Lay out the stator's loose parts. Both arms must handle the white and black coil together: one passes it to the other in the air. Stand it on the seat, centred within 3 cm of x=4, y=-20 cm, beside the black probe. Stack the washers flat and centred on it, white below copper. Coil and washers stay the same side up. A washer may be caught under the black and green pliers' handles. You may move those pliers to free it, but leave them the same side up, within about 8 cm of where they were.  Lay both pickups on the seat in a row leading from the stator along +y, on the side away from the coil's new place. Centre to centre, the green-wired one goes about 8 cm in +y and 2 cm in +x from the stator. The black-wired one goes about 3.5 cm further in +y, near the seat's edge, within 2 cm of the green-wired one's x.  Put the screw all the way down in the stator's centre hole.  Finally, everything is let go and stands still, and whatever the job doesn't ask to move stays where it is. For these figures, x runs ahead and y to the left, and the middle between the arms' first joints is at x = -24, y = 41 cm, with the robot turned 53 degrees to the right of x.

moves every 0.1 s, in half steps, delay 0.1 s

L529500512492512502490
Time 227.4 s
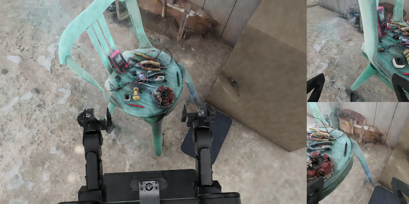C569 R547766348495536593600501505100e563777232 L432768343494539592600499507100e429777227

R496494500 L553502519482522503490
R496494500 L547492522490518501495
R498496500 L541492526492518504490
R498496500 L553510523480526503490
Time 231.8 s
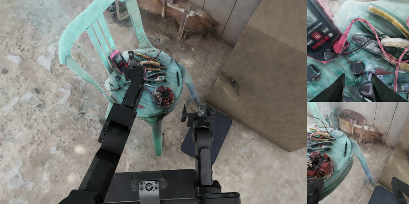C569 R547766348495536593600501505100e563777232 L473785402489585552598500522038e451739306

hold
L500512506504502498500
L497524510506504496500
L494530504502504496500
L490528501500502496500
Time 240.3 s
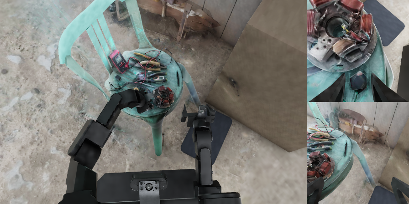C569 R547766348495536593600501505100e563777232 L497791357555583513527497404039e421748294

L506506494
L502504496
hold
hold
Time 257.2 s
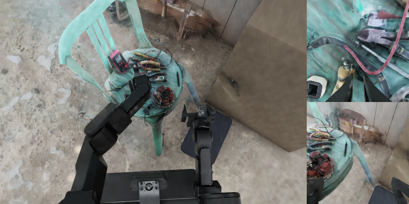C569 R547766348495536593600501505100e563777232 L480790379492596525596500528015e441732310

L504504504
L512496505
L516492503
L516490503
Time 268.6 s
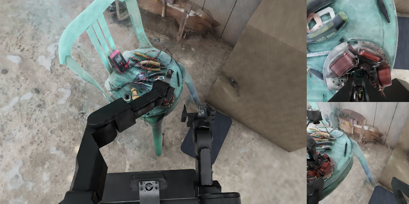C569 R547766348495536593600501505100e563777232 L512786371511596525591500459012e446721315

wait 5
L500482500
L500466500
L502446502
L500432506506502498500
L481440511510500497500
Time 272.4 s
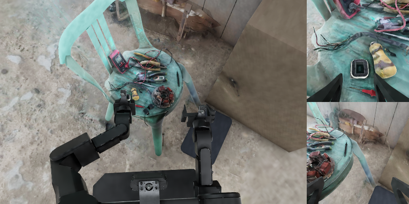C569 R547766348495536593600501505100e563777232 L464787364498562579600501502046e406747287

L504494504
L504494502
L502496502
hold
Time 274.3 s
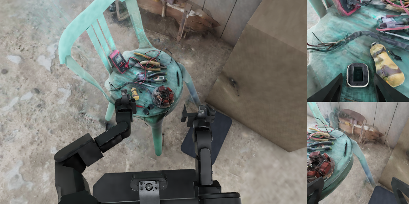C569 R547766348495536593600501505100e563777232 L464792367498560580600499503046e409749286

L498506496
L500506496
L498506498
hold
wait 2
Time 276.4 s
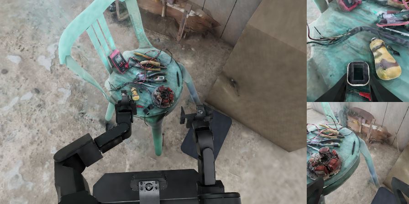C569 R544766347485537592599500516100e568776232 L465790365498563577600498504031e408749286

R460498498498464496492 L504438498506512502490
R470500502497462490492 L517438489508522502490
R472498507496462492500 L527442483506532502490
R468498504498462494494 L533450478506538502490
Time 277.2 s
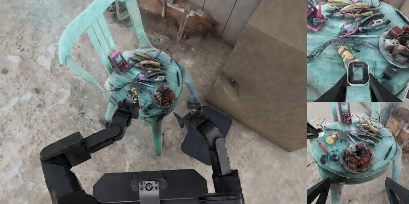C569 R529766344442542570576497565080e588768244 L477776357528562573594499465031e398740287

R474504507496462492500 L521464485506536502490
R474504507496464492494 L519472485504536502490
R474504505494464494500 L519476483504538502490
R470506504494464494494 L511478489504536502490
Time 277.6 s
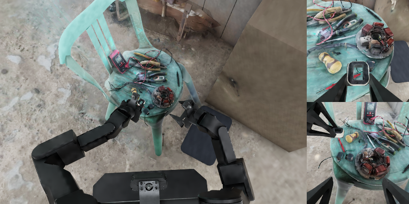C569 R521765343426546550555496584072e594762255 L484772352548562562580498440031e393734288

R474508507496464492500 L507484490502534502490
R472506505496464494493 L504488496504532504490e486472505
R474506507494464492495 L502492498504532504490e490474507
R474506505494464492494 L502492500504532504490
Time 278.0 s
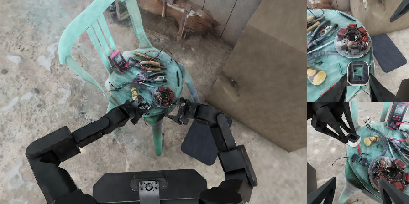C569 R514766342417549526528497596063e596756269 L490770346565561546559498419031e390729289

R474504507496466492500 L500488506504530504490
R472506507494466494493 L500490506504530504490
R470506506494468494495 L502498500504528504490
R474504509496480496500 L500498504502518504490
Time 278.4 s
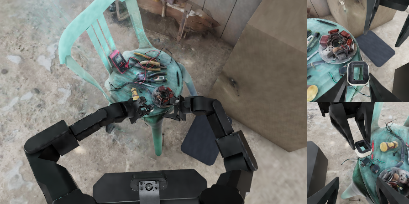C569 R509766341416554502502499600054e594750282 L492769343574560529537499407031e390725292

R484500505498492500500 L504494502502520502490
R494502502 L514492497502526500490
L514492503504522502490
R496498502 L512492505504518502490
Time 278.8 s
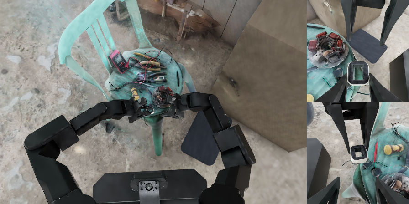C569 R507767342416555497496500600052e592747287 L494769341578561516521499402031e392721295

R496498502 L510494501504520502490
R496498502 L512494501502520502490
R496496502 L510494505504516504490
R496496502 L504494508504508504490e510496509
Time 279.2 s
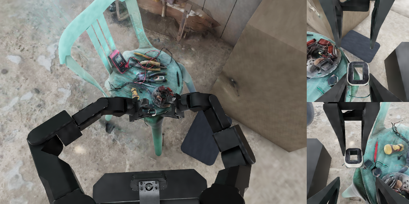C569 R507767342417555497496500600052e592747287 L496768340580560505507498400031e395719299

L500496508e504500502
L502494508
hold
hold
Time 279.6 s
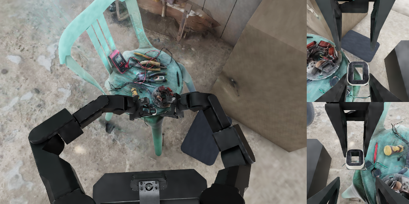C569 R506767342416555497496500600052e591747287 L496768340579561503505499400031e396719300

hold
hold
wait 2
R488500497
R478500495
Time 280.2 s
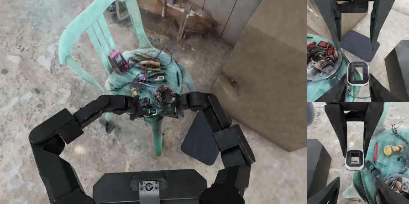C569 R506767342416555497496500600052e591747287 L496768340579561503504500400031e396719300

R474500491
R480502491
R484502491
R484504491
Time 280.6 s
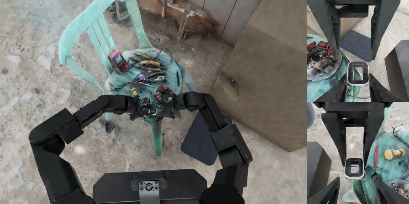C569 R502766342416554496496501600052e589748288 L496768340579561503504500400031e396719300

R482504491
R483504489
R488506491
R496506492
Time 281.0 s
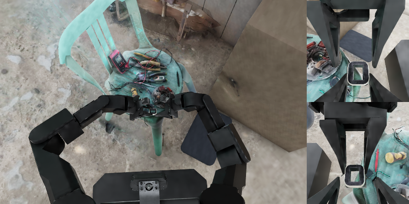C569 R499766341416554496496501600052e587749289 L496768340579561503504500400031e396719300

R500506492
R500506494
R500506492
R500506492
R500504496
R502506496498500498470
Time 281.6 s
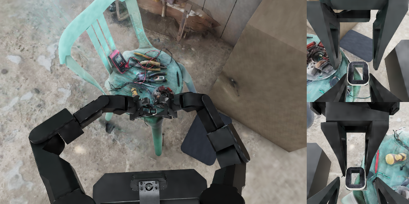C569 R499766341416554496496500600052e587749289 L496768340579561503504500400031e396719300

R502506496498500498470
R500504496498500500484
R502502498500500500493
R502502500500500500493
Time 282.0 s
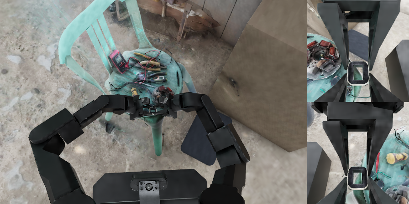C569 R499767341416555496495500600031e587749289 L496768341579562504505500400031e396719300

R502502500498500500493
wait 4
L500500498500500500522
L500500498500500500522
L500500500500500498516
hold
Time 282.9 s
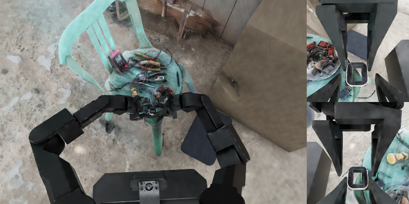C569 R499767341417555496495500600031e587749289 L496768340579561503504500400050e396719300

L496502504
L496502506
L496502504
R520500505500502500490 L468500500500496500500
R538500508 L438498497500494500500
R540502510 L440500497500494502500
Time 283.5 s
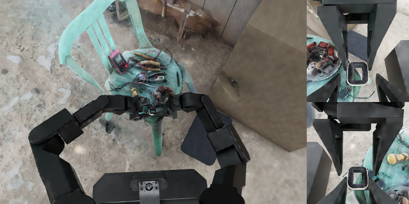C569 R500767340416555495494500600031e588749288 L495767340579561504504500400052e395719299

R533508528500516498490 L446502489500482502500
R524504541502522500490 L459496476500474500500
R529508560502532500490 L458492454498472498500
R530510572500538502490 L456490458496468498500
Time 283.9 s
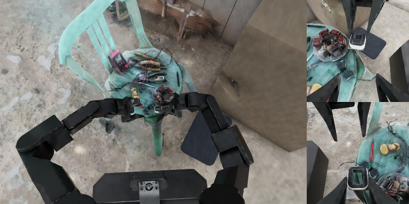C569 R506768346417556504505500600031e590749287 L484766340577561518521502402052e386718291

R518504545500522502490 L482488465498486498500
R512506543500522502490 L486488465498486498500
R519508563502534502490 L469488474500470498500
R514504543500524502490 L476494465498484498500
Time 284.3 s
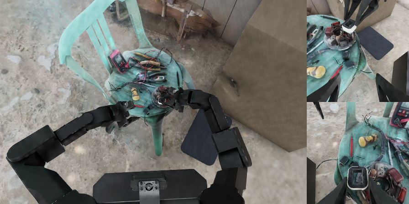C569 R510770357420556521525500597031e589751285 L479764337573561533540502408052e379719283

R516506541500522502490 L489502471
R521508563502532502490 L500498494e498508494
R516506545500524502490 Le500508494
R514508543500522502490 L502502496
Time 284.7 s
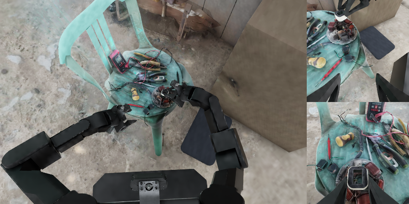C569 R513772367425555536543500590031e587753284 L476764334571561535544501410052e376720279

R521512559500530500490 L504504492
R516508547500522502490 L502502494
R513506549500522502490 L502502496
R522508569502530500490
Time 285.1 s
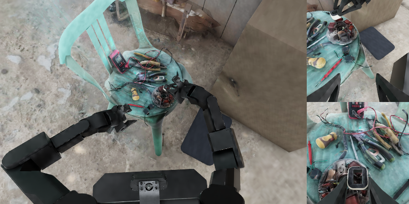C569 R517776375432556547557500582031e583755285 L476764334571561535544501410052e376720278

R517506563502524502490
R515502567502520502490
R522500579504524500490
R522504579504524502490
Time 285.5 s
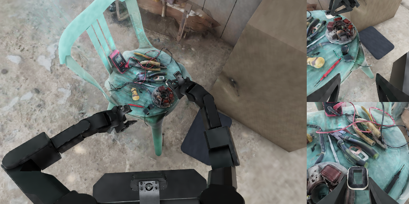C569 R520781385441557557570500572031e580755287 L476764333571561535543500410052e376721278

R511498551502514502490
R510504541500510500490
R510504545504512500490
R506498538502510500490
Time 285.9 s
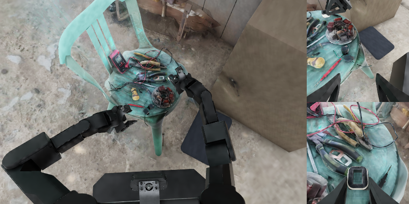C569 R523785394447556563577500564031e576753291 L476764333571561535543501410052e376721278

R499502522
R497504518
R501506516
R497502516
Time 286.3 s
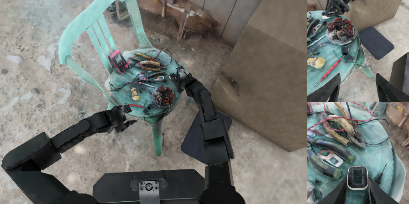C569 R525789396449556565579501561031e575752293 L476764333571561535543501410052e376721278

R493496516
R491494516
R493498512
R493504510
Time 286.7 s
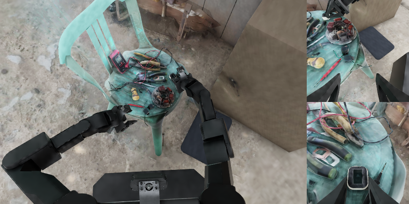C569 R525791398448555566579501561031e574752294 L476764333571561535543501410052e376721278

R494506508
R494506506
R496506502
R496506502
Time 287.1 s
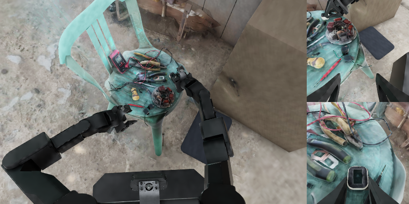C569 R524791398448554567579501561031e574751295 L476764333571561535543501410052e376721278

R496506502
R496506502498500496521
R496506502498500496521
R496502502500500500515
R504502502
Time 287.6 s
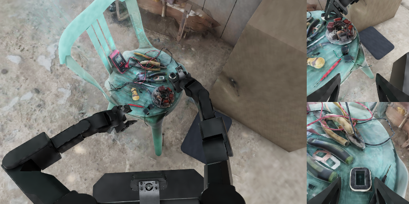C569 R523791398448554566579500562049e573751295 L476764333571561535543501410052e376721278

R504502500
R504502500
R504502500
R504502500
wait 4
R506480496
R509460490
R500438492504498500500
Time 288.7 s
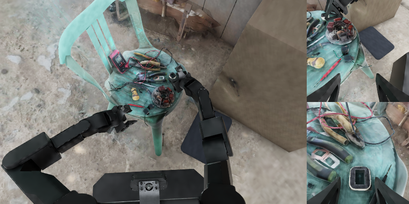C569 R524791398450557565579500562050e573751295 L476764333571561535543501410052e376721278

R500426494506496500500
R486432499504488494500
R478446499503480486500
R472456503501476480495
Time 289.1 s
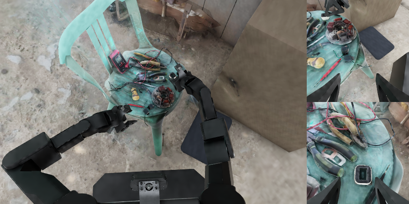C569 R523786395450563560576498565050e575751295 L476764333571561535543501410052e376721278

R468458508501474476495
R468468506499474474495
R464480502497474476500
R460484500497474476500
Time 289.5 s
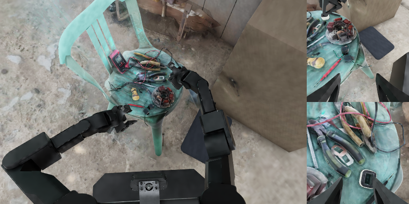C569 R520783394454574548562488578044e574744302 L476764333571561535543501410052e376721278

R454480500497472476500
R452476501497472476494
R456478504495472476494
R456480502495472476495
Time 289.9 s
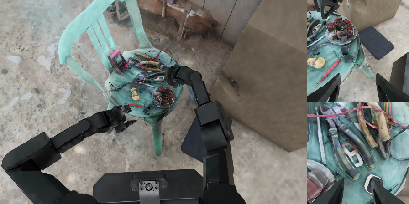C569 R514783393462585536543482588038e569736309 L476764333571561535543501410052e376721278

R456482500495474474500
R454486498495474476500
R454486500495472476500
R462494500495478480500
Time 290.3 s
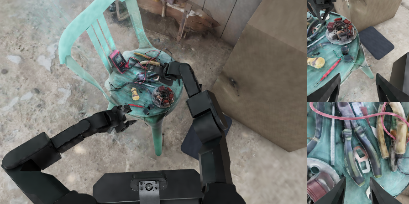C569 R508784391475594524523481596035e560726317 L476764333571561535543501410052e376721278

R468500502497484486500
R480502501498490494500
R490504501
R492502506
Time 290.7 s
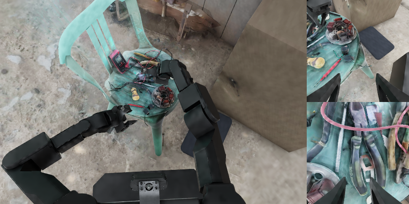C569 R505786391482596519513483598035e551718321 L476764333571561535543501410052e376721278

R488500503
R480494505
R478494505504496502500
R480496505
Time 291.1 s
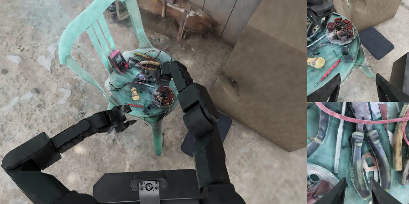C569 R506790391482597519513484598035e550718321 L476764333571561535543501410052e376721278

R482494507504496502500
R482488505504496502500
R482482507504496502500
R480480507504496504500
